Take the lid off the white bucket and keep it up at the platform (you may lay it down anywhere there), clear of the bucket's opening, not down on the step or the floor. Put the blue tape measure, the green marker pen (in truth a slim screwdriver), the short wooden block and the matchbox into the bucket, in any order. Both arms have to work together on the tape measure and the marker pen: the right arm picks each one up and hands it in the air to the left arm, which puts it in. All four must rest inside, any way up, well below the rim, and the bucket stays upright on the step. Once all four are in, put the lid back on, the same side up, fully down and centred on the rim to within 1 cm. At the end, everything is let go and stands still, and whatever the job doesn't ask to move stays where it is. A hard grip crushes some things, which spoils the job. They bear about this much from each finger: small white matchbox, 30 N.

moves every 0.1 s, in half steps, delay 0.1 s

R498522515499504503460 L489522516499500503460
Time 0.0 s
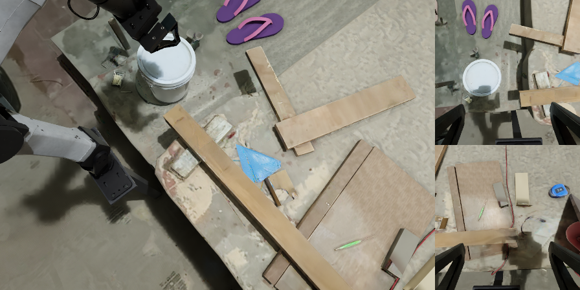C574 R579608202541585531562499422098 L473612340537589528560500420098

R494546532497508507460 L478544532496500505460
R491564543495512508460 L470564547494500506460
R496544531498514504467 L479546539498504504476
R502538527500520500476 L485546540498508501486
R503540531500522500492 L486550542498510501500
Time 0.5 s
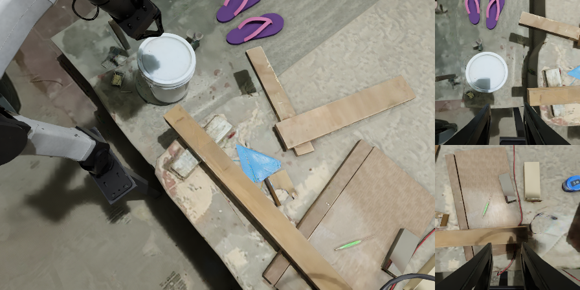C574 R577618209536589528562500421031 L468621346532591526563500422037

R498556539498522504500 L476562550495506503500
R500542531499518503500 L486550539497508502500
R504546530499520503500 L487548541497508502500
R505552535498522504500 L484550543498508501500
R500564542496522505500 L475562548495506503500
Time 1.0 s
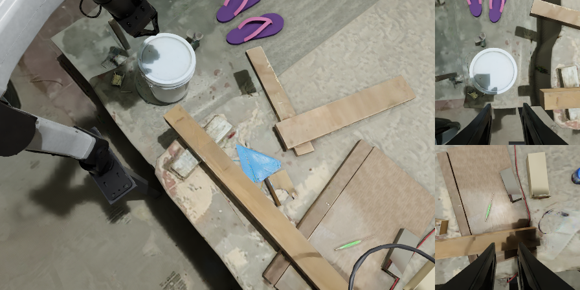C574 R575627216535590524556501417027 L463631355529593523562500422036

R504552533496518505500 L481552538495506503500
R504550530498520504500 L484552538497508502500
R504550533498520504500 L481552542497508502500
R497562542496520505500 L475564548495506503500
R498554532496518505500 L481554538495506503500
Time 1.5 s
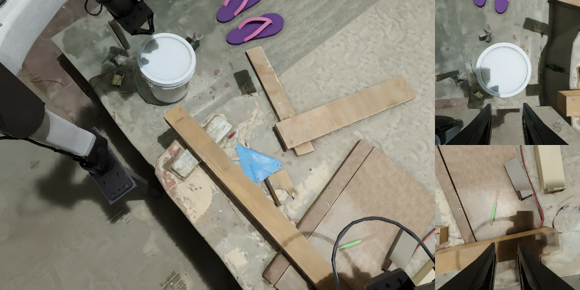C574 R574637223533592520550501413027 L458641362526595520562500421036

R500554531496520505500 L481556535495506503500
R502554529497520502500 L479556539497506502500
R499562536496520505500 L473564545495504503500
R498556527493518504500 L477558535495504503500
R503550520495516503500 L482552525495506503500
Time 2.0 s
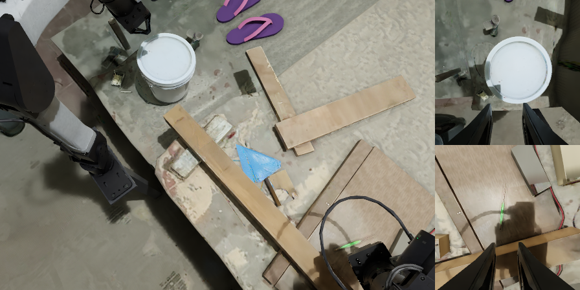C574 R572650232529595515542501409027 L452654372522596516562499421036

R505542511497516502500 L487544517497506502500
R504540507497514502500 L487544513497504502500
R503538505495512503500 L486544508495502503500
R502534503494510501500 L487538506495502503500
R501530502494508501500 L490530506
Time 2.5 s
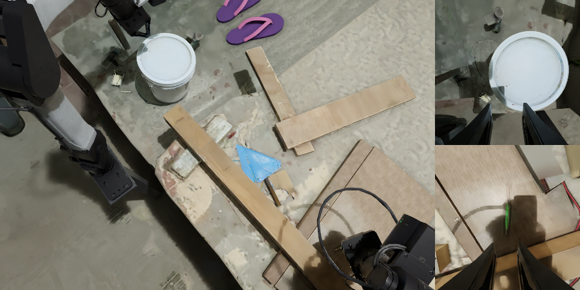C574 R573658236528595512536502407027 L450662375521597514561499420036

R500526500494508501500 L489526505
R501524497494506501500 L489526502495502503500
R500524496494506501500 L488528500493502504500
R498524497494506501500 L488530500493500504500
R497522495494506501500 L487524498495500503500
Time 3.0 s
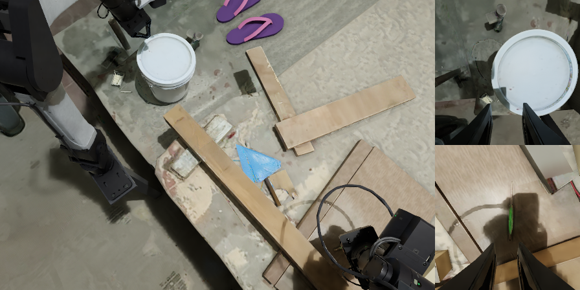C574 R573661238527595512534502406027 L450665377520597514560499420036

R499516494494504501500 L489516497
R498512492493504500500 L491512494
R499510491493504500500 L493510493
R499510491493502500500 L493512493495502503500
R499510491493502500500 L493510493494502501500
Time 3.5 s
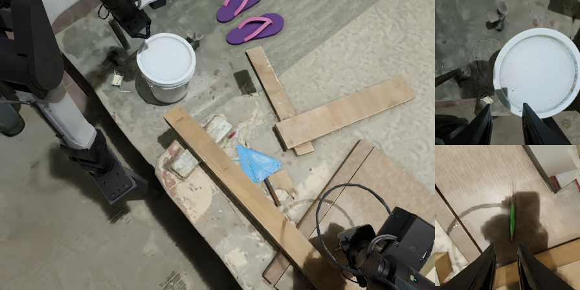C574 R573662238527596511532502405027 L449667378519597514560500420036

R499508491494502501500 L493510493494500501500
R498506492 L495508491
R498502492 L498504492
R498500492 L500502493
R497500495 L500502496
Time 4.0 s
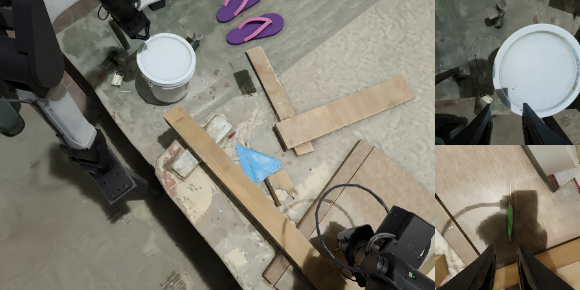C574 R573663238527596509532500405027 L448668377519597513560499420036

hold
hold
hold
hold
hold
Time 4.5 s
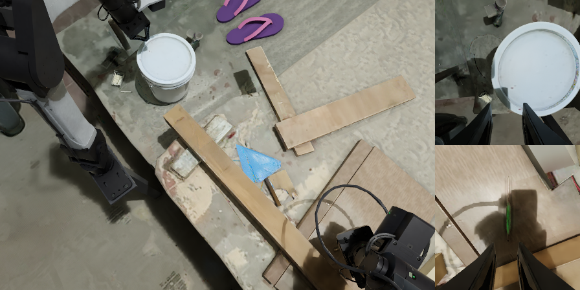C574 R573663237527596508532499405027 L448668377518598512560498420036

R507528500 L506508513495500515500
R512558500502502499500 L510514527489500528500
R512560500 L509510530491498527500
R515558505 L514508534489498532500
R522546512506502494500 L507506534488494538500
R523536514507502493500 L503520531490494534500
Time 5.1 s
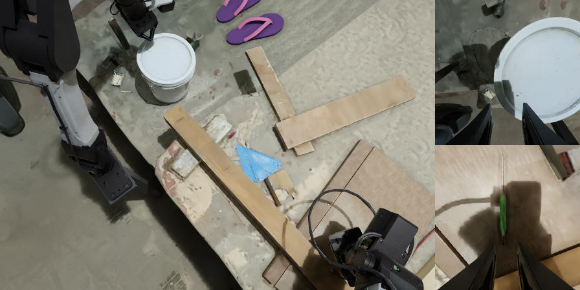C574 R572673236525597506531497405027 L450673381504600504559501419036

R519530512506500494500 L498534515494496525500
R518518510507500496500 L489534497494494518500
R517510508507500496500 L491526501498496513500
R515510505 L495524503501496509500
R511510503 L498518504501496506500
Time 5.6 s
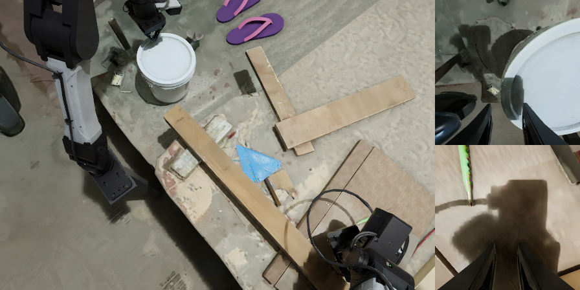C574 R574677237527596508531499405027 L450680384492600499559504419036

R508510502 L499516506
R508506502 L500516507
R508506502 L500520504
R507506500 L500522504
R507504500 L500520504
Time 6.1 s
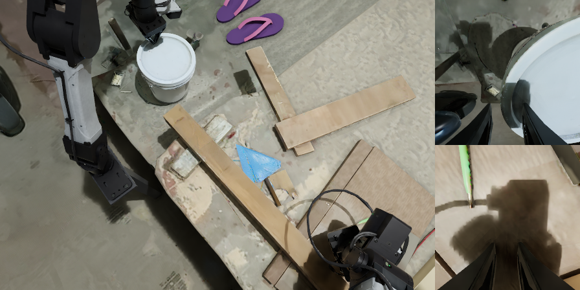C574 R574678237527596508531499405027 L449683384491600499559504419036

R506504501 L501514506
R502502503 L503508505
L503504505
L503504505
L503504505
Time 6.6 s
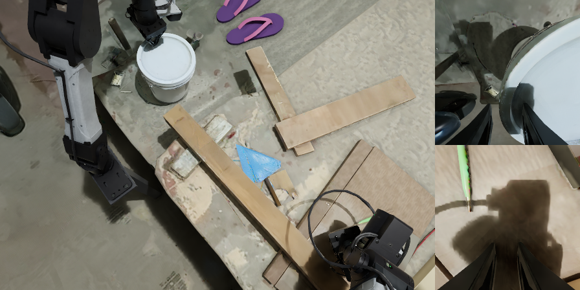C574 R575678237528596509531500405027 L449685384491600498559504419036

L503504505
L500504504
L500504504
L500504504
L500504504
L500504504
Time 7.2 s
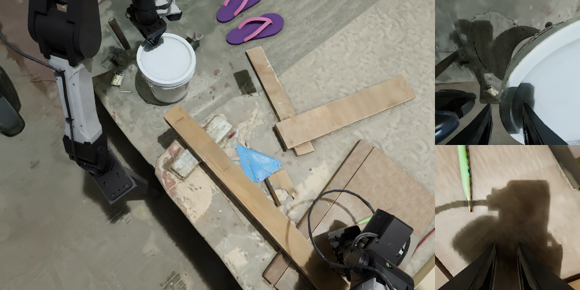C574 R575678237528596509531500405027 L449685384490599499560505420036

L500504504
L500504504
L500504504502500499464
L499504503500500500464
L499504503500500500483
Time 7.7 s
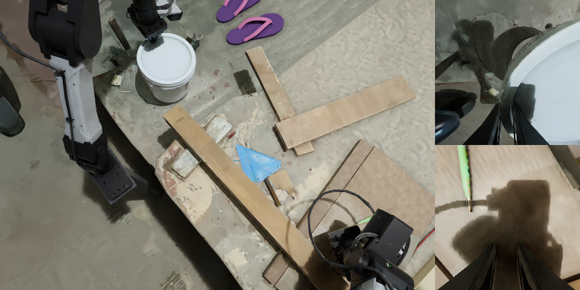C574 R575678237528596509531500405027 L450685384490599499560506420015

L500504500500500500487
L501504502499500498487
L500504500499500498487
R507470512 L503476501
R516438523 L504448500
R535438542500496500500 L508420498
R550448554 L512392497500500496490
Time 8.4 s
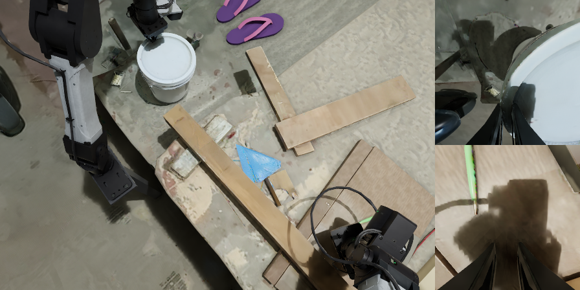C574 R576677238526596508531500405027 L450684385489599499560506420014

R553474552497494499500 L513378490499500494490
R546504537494496501500 L520382460496500493490
R542516530496496500500 L526390428494502494490
R537516526 L530396411494502494490
R530510519 L533410400496502490490
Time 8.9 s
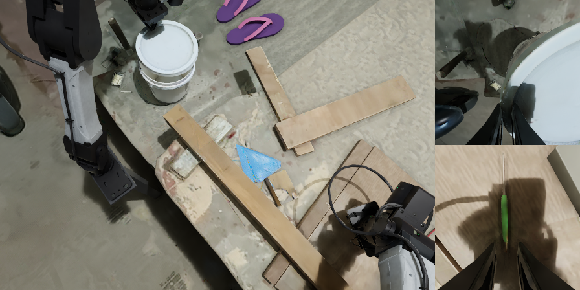C574 R585676250525596509533500406027 L453671385489599500560507420014

R523504514 L530432392496500490490
R519504507501498494500 L529452386494498490490
R516504507 L535460389494498490490
R514504503 L539460396498496489490
R514504503 L540460400500496488490
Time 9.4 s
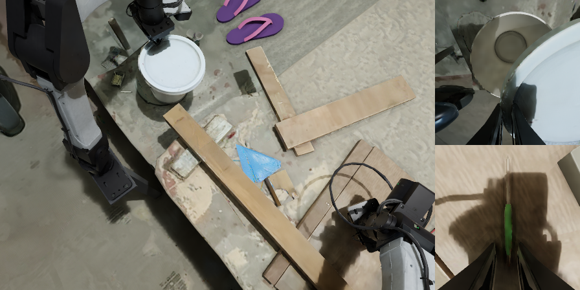C574 R587678252525596509535500406027 L459665367489599498559505419014

R514504503 L538460402502496487490
R514504503 L536462403501496486490
R514504503 L536464403501494486490
R513504502 L536466403499494487490
R512504500 L535468401499494487490
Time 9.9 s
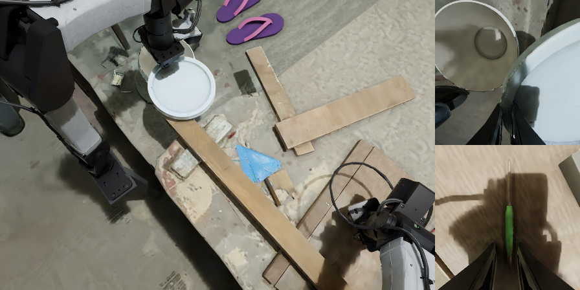C574 R587678252525596509535500406027 L465664351491600499558504419014

R509504499 L535470401499494487490
R508504498 L533470400497494488490
R508504498 L533470400497492488490
R505504497 L531472401497492488490
R505504497 L526482404495492489490
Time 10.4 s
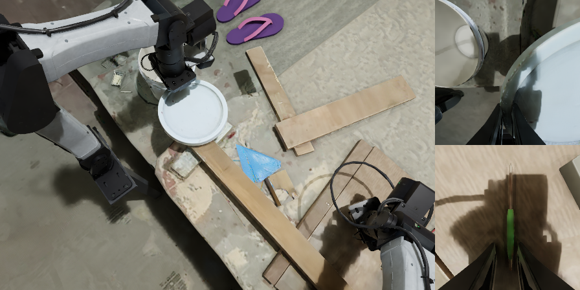C574 R588678253526596510535500406027 L474663332494600500557503418014

R502502496 L522488414495492489490
R502502496 L516492427496490490490
R501504494 L512488443496492490490
R501504494 L506494464496492490490
R501504494 L501498478496494490490
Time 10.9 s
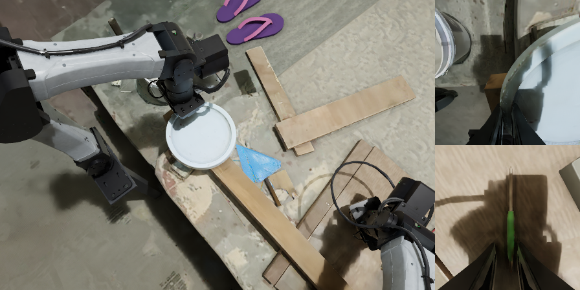C574 R588678253526596510535500406027 L478665319495600500558503419014

R501504494 L498502485496496490490
R501504494 L499498487496498490490
R501504494 L497496488498500492490
R501504494 L495498489
R501504494 L494500490
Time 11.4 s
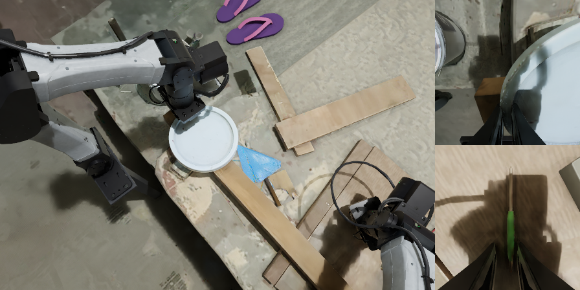C574 R588678253526596510535500406027 L479669318498600498560500420014

R501504494 L492502491
R501504494 L489502490
R501504494 L489502490
R501504494 L489502490
R501504494 L489502490
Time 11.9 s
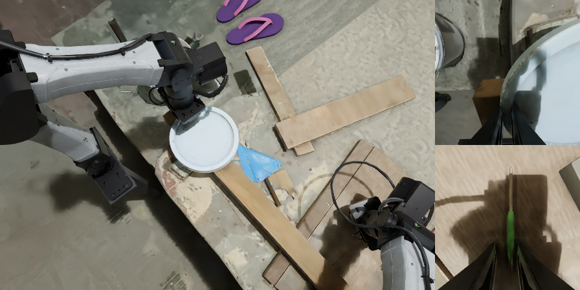C574 R588678253526596510535500406027 L479670318500600499560499420014

R501504494 L489502490
R501504494 L489502490
R501504494 L489502490
R501504494 L489502490
R501504494 L489502490
R501504494 L489502490
R501504494 L489502490
R501504494 L489502490
R501504494 L489502490
R501504494 L489502490
R501504494498500501473 L489502490497500502523
R501504494498500501473 L489502490497500502523
R498504492498500501490 L489502490496500500519
R495502491497500502495 L498502478491502496500
R495502491497500502495 L498502478491502496500
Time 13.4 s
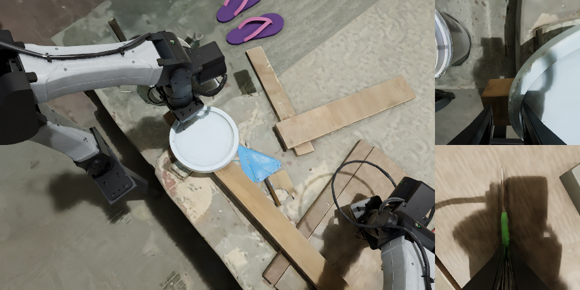C574 R589678253528596511535501406006 L478670319497600502561503421035

R495502491497500502495 L498502478491502496500
R487474494500496500495 L498502478491502496500
R478446499503494501495 L500502477491502496500
R469418503506490501495 L498502478491502496500
R469416503506490501495 L498502478489502497500
R456400524520478497495 L498502478491500496500
R447388551534468493495 L498502478491502496500
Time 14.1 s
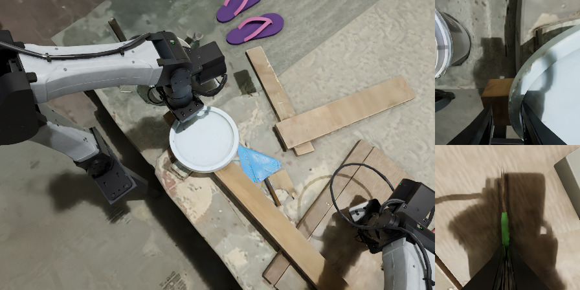C574 R587678251525597507537498407006 L478670319497600502561503421035

R452398555534470493495 L498502478489502497500
R444408565538464493495 L498502478489502497500
R440422570541460494495 L498502478491502496500
R431430575545454493495 L498502478491502496500
R427422584551452492495 L498502478489502497500
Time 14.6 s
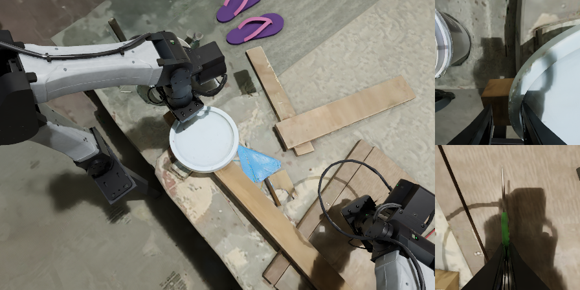C574 R580669255523595521550507414006 L478670319497600502561503421035

R433416593555450490495 L498502478489502497500
R434414595556448489495 L498502478491502496500
R432414596558448488495 L498502478489502497500
R430412592558448488495 L498502478489502497500
R427410592560446487495 L498502478489502497500
